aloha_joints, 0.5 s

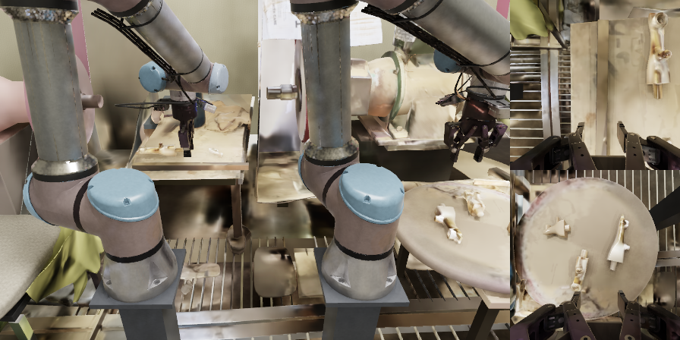R joints 19 -99 125 -116 -89 -71, 255 -552 148, 2 0 -100, 0 100 0, 57. L joints 70 -82 122 -130 -89 70, 476 198 71, 0 0 -100, 100 0 0, 49. Camera -564 -15 565, 88 0 -48, 0 -100 -1
[1.220, -1.431, 2.134, -2.273, -1.560, 1.228, 0.56, 0.325, -1.722, 2.184, -2.032, -1.558, -1.237, 0.65]

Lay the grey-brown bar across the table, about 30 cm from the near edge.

[1.218, -1.419, 2.128, -2.274, -1.560, 1.237, 0.57, 0.314, -1.687, 2.187, -2.066, -1.576, -1.248, 0.65]
